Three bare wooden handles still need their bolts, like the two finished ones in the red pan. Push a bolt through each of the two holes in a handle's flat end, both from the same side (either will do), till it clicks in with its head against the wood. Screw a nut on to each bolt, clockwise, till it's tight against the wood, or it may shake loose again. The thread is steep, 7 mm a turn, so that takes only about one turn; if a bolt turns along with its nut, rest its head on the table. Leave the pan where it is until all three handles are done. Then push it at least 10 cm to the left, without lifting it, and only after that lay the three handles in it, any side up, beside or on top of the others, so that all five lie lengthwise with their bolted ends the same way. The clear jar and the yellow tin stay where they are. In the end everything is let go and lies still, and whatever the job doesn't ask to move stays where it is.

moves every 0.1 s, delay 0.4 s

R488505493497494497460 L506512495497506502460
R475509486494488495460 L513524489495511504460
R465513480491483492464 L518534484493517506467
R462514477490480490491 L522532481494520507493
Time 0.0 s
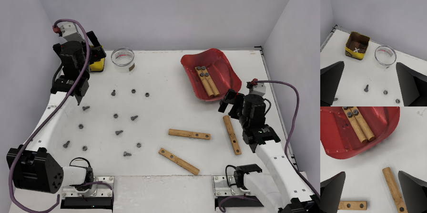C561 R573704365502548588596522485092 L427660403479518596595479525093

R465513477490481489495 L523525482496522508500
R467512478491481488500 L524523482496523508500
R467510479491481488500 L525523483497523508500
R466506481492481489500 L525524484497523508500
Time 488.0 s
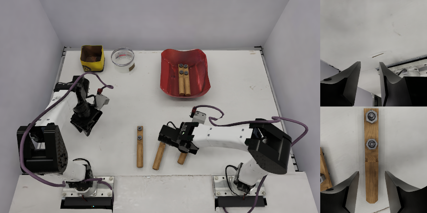C561 R528733333523583551592499460045 L419724343500600500586500449035

R497499500
R497499500
R497499500
R497499500
R497499500
R498499500
R498500500
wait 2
R499505498
R499509496
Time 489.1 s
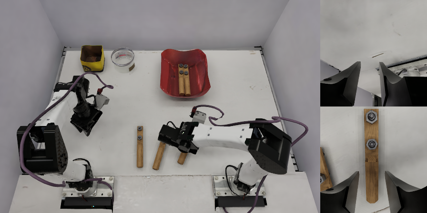C561 R528733333523583551592499460045 L419724343500600500586500449035

R499514496
R500517496
R502515497
R504516496
R504516496
R504517496
R505518496
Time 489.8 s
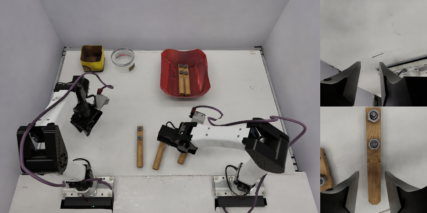C561 R527735333523583551591500459045 L419724343500600500586500449035

R504517496
R504517496
R505514496
R505511495
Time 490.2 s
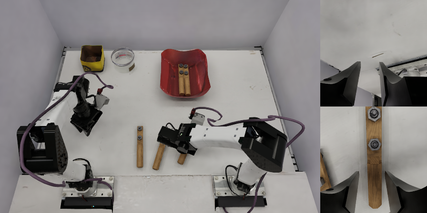C561 R527738333523583551591500459045 L419724343500600500586500449035

R505509495
R505508495
R506508495
R506508495
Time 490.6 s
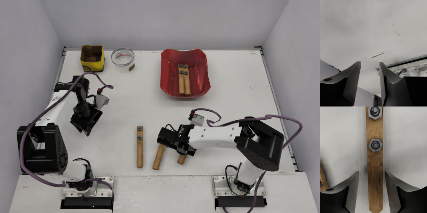C561 R527740334523583551591500459045 L419724343500600500586500449035

R506506495
R502504497
R500501498
hold
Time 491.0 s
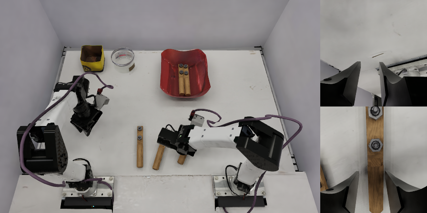C561 R528741333523583551591500459045 L419724343500600500586500449035

hold
hold
hold
R500500500500500500460
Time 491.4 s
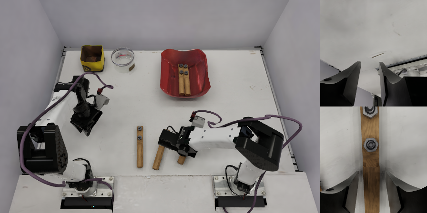C561 R528742332523583551591500459045 L419724343500600500586500449035

R500500500500500500460
R500500500500500500466
R500500500500500500473
R500500500500500500473
R500500500500500500473
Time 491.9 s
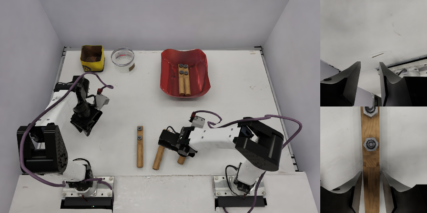C561 R528742332523583551591500459027 L419724343500600500586500449035

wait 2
R500485500
R500470500
R500456503
R497443509501499502490
R496439517503497503490
R502442521502496501490
R507446525501494498490
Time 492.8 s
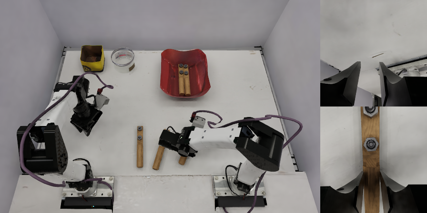C561 R530739331525584549591497459027 L419724343500600500586500449035

R508448527500493497490
R506450531501492498490
R506451533501491499490
R506456539501491499490
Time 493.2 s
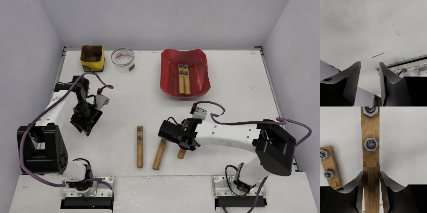C561 R527725336520584551592501461027 L419724343500600500586500449035

R506460543501490500490
R505469547502490500490
R504478550502490500490
R501486553502489500490
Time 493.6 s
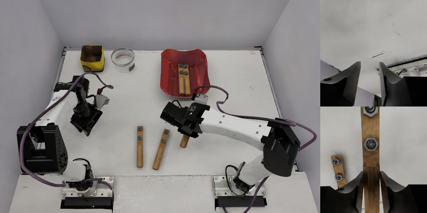C561 R529714345519584550594499465027 L419724343500600500586500449035

R498488556503489501490
R496486559504489502490
R495484561505489503490
R494483562506489504490
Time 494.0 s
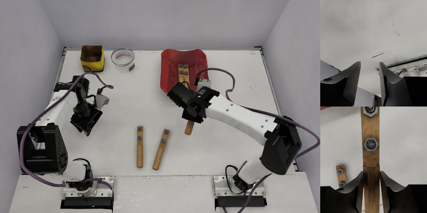C561 R533710357519585549595496470027 L419724343500600500586500449035

R495484563507490504490
R496484562507490504490
R497483563507490504490
R497482564507490504490
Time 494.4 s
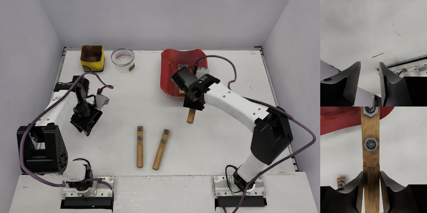C561 R534710370516586548597495477027 L419724343500600500586500449035

R498482564507490503490
R499482564508491503490
R500482563508491503490
R501482562507491503490
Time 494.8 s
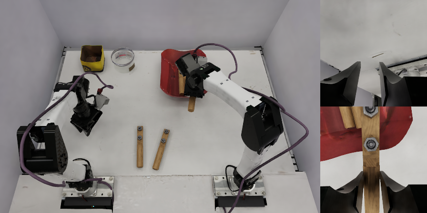C561 R535711385512587548598496483027 L419724343500600500586500449035

R502481563507491503490
R503483560506491502490
R505485557505491502490
R506499545505492501490
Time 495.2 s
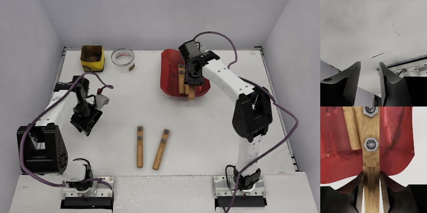C561 R535711400508587549599497489027 L419724343500600500586500449035

R506512534504494501490
R506524520504495501490
R503530518506496502490
R502533517506497502490
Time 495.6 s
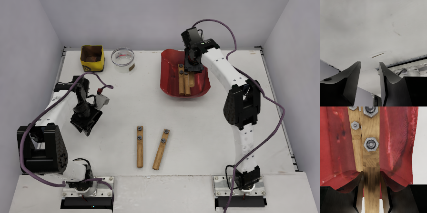C561 R535711417503586551600499495027 L419724343500600500586500449035

R501524520509498503490
R500511526511499504490
R500501526512499504490
R501499525511500504490
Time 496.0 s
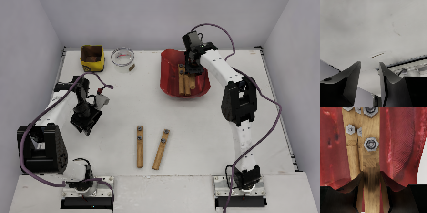C561 R537725415504589545600497499027 L419724343500600500586500449035

R501500523510500503490
R502502520508500503490
R502501519508499502490
R502502518507499502490
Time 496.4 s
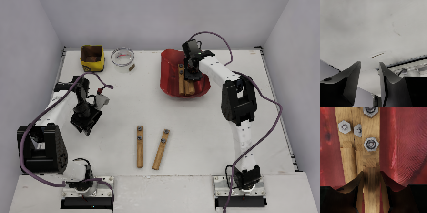C561 R537732417502588548600498499027 L419724343500600500586500449035

R503504517506499502490
R504506515505500501490
R504508514505500501490
R505507513504500501490
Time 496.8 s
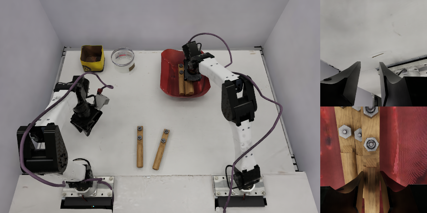C561 R536734418501587550600499499027 L419724343500600500586500449035

R505506511503500501490
R505505510
R505505510
R504505510
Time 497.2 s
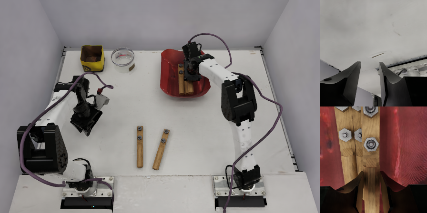C561 R536734419501585552600499499027 L419724343500600500586500449035

R504505510
R504505509
R503504508
R501501504
hold
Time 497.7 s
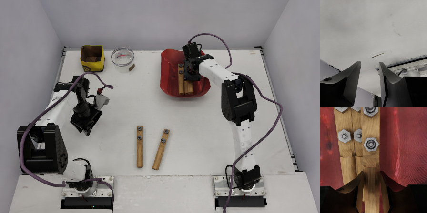C561 R537735420501585552600499499027 L419724343500600500586500449035

hold
hold
R499500500500499500514
R499500500500499500510
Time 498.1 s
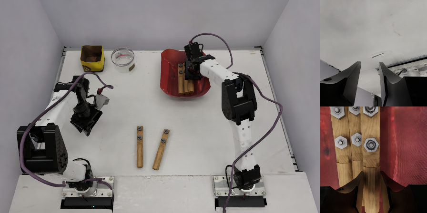C561 R538736422500584554600500499027 L419724343500600500586500449035

R499500500500499500510
hold
hold
R500499498
R499485495
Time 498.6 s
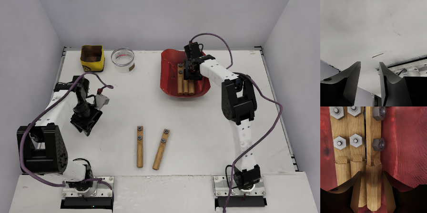C561 R538736422500584554600500499037 L419724343500600500586500449035

R499472492
R498458490
R499445487
R499432487
R496419491505501501500
R495425495507501502500
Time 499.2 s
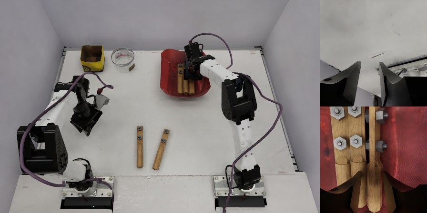C561 R538736421500585553600500500037 L419724343500600500586500449035

R493424492507501502500
R492428487506501502500
R488437475505502501508
R484443466505504502508
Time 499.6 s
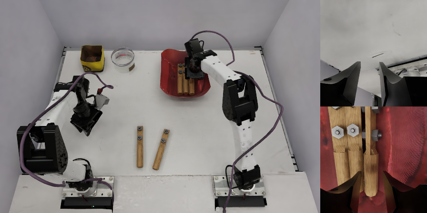C561 R539727419501587549600498500037 L419724343500600500586500449035

R481453458506505502507
R482464453505506501500
R484475453505507501500
R484479458506508501500
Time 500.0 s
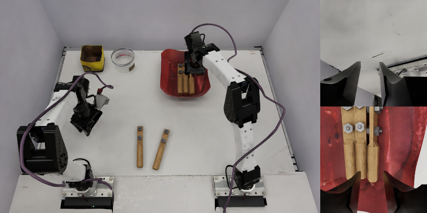C561 R536717414501587550600499501044 L419724343500600500586500449035

R484480461507509501500
R482477464508510502500
R482476465509510503500
R483476464509510503500
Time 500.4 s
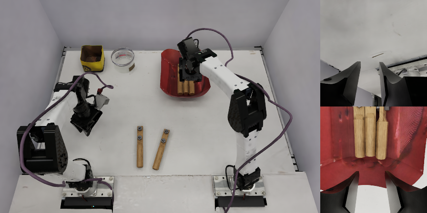C561 R530715399502588548600498500045 L419724343500600500586500449035

R485478463508510503500
R485479463508510503500
R485481462507510502500
R487482460507510502500
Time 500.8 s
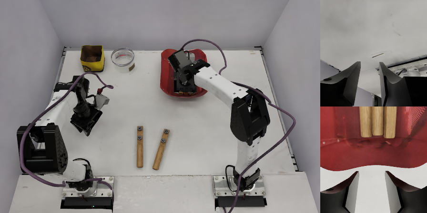C561 R524716386505587548600497496045 L419724343500600500586500449035

R488483459506510501500
R491484458506510501500
R492484459506510501500
R493485458505510500500
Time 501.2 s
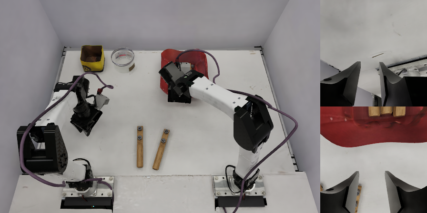C561 R517716374506586550600498492045 L419724343500600500586500449035

R493486458505510500500
R493486459505510500500
R495489459505510500500
R496491460505511500500
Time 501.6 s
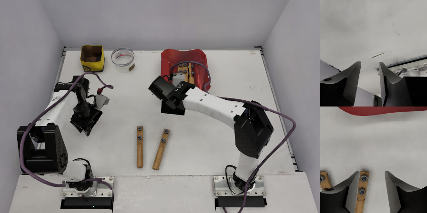C561 R511717361507586550599499488045 L419724343500600500586500449035

R498497462505511499500
R498503463505510499500
R500512467505510498500
R501519470504510497500
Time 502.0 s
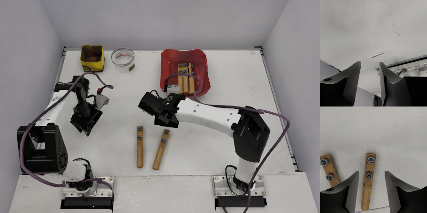C561 R505717348508586550599499484045 L419724343500600500586500449035

R504515482504508497500
R504513486505508497500
R504509489505507498500
R502508489505506498500
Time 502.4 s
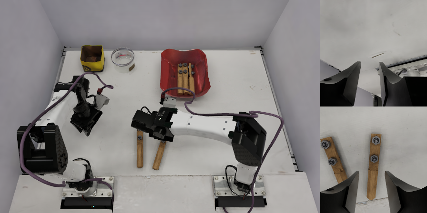C561 R500721336509586551598502479045 L419724343500600500586500449035

R503508489505504497500
R504507494505504498500
R505505498505503498500
R505503501505503499500
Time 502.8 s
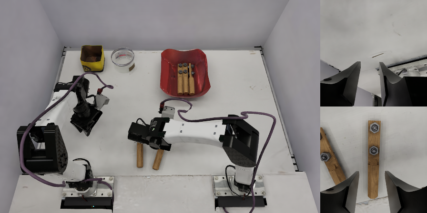C561 R499727331512586550597501475045 L419724343500600500586500449035

R505503501505502498500
R505503500505502498500
R505504500505501498500
R505502501505501498500
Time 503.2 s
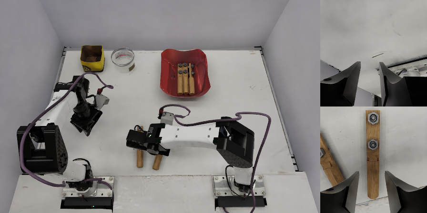C561 R498731329514586549596500473045 L419724343500600500586500449035

R505499501505501498500
R505495502505501498500
R505494502505501498500
R506494502505501498500
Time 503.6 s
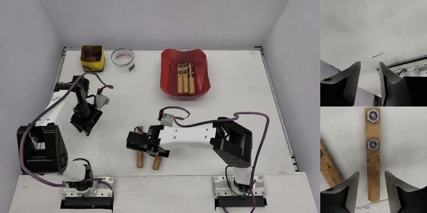C561 R498734328514586549596500472045 L419724343500600500586500449035

R506494502505501498500
R506494502504500497500
R506495501503500497500
R506495501
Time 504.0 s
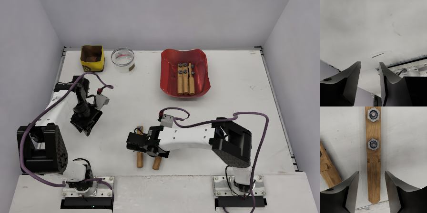C561 R498734329514585550596501472045 L419724343500600500586500449035

R504496500
R501497500
R499497500
R498497500
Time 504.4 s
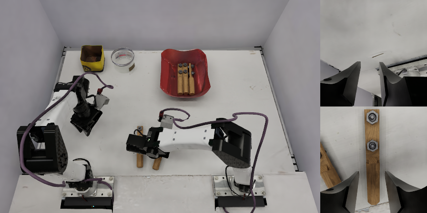C561 R499734329516583553596500472045 L419724343500600500586500449035

R498497500
R497498500
R497498500
R497498500
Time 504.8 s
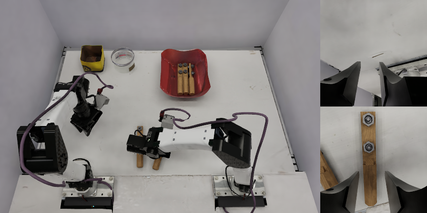C561 R500734329517583553596498472045 L419724343500600500586500449035

R497498500
R497498500
R497498500
R497498500
R497498500
R497498500
R497498500
R497498500
R497498500
R498498500
R498499500
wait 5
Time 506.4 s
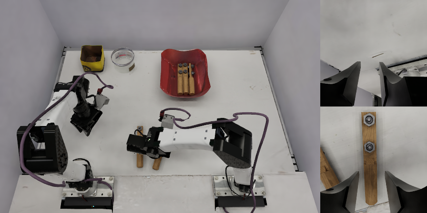C561 R500733329517583553596499471045 L419724343500600500586500449035

R498504496
R496508493
R496512493
R497517493500499500500
R499521496
R503524497
R508527497499501496500
R512529497498501494500
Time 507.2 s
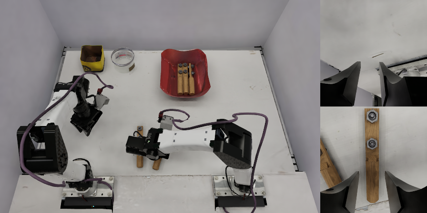C561 R498733328514583554596501473045 L419724343500600500586500449035

R513530497498502494500
R513531496498501494500
R513529496498501494500
R513526496498501494500
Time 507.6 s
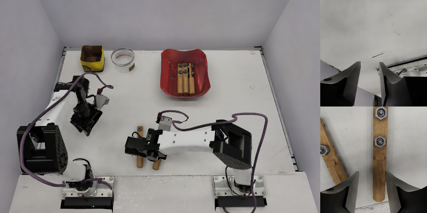C561 R495734328510583555596506474045 L419724343500600500586500449035

R513523497498501494500
R514521496498501493500
R515521496498501493500
R514519497498501493500
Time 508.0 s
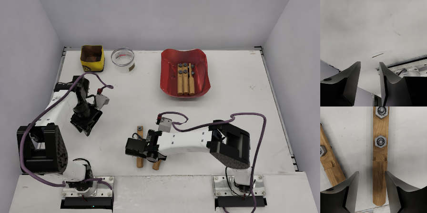C561 R495737328510583555596506474045 L419724343500600500586500449035

R510512498499501496500
R504504499
hold
R498497501
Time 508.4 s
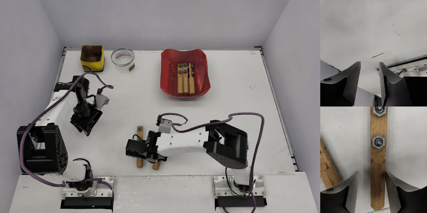C561 R498741327514583554596501474045 L419724343500600500586500449035

R498497501
R498497501
R498497501
R498497501
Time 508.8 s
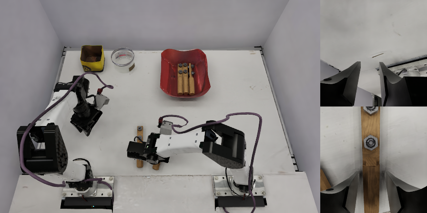C561 R499743327516583553596499473045 L419724343500600500586500449035

R498497501
R498497501
R498497501
R498498501
R498498501
R498498501
R498498501
R498498501
R499498501
R499498501
R499498501
R498498501
R499498501500500500460
R499498501500500501460
R499498500500500500466
R499498500500500500473
R499498500500500500473
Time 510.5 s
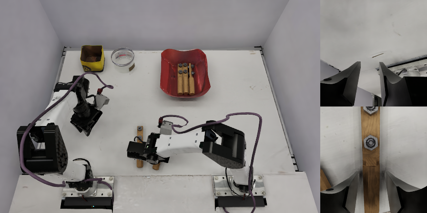C561 R499743327516583553596499473034 L419724343500600500586500449035

R500499500500500500473
hold
hold
R501485500
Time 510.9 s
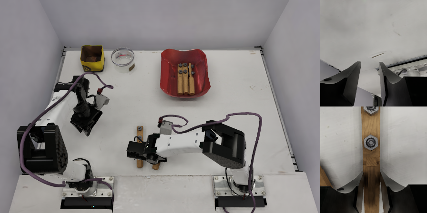C561 R498742327515583553596500473027 L419724343500600500586500449035

R501470500
R502457503
R503449506
R508451512500499499490
R512456516499497497490
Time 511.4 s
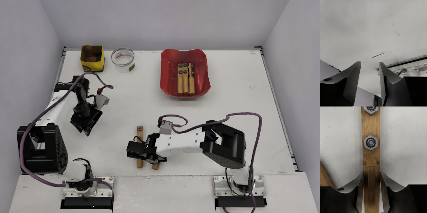C561 R498740327516583553596499473027 L419724343500600500586500449035

R516461522499496495490
R516462524499495494490
R514464527499494495490
R513465529499493496490
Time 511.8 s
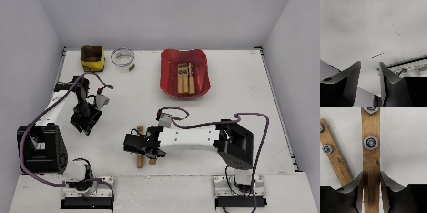C561 R496725329511583554596505473027 L419724343500600500586500449035

R514471534499493496490
R514476537499493497490
R512483540499493497490
R510489541499493498490
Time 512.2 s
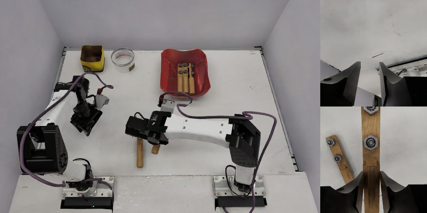C561 R499713338512583555597503475027 L419724343500600500586500449035

R508493543499492499490
R505498545499492500490
R502501548500491500490
R499504550500491501490
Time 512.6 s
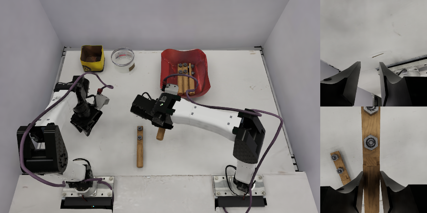C561 R504707350513583554597500477027 L419724343500600500586500449035

R497508551500491500490
R497511552500492500490
R497511552500492501490
R498509553500492501490
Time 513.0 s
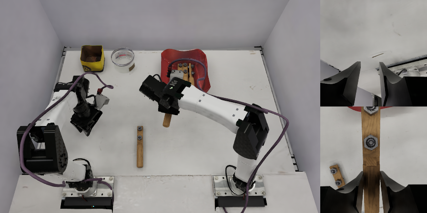C561 R509703363511583554598499481027 L419724343500600500586500449035

R498507553501492502490
R497507554501492502490
R497508554501492502490
R498509554501492501490
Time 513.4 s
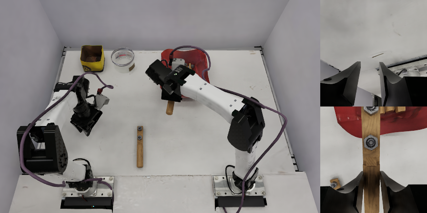C561 R512705377510584553599498484027 L419724343500600500586500449035

R499509554501492501490
R500510553500492501490
R501509552500492501490
R503510550499492501490
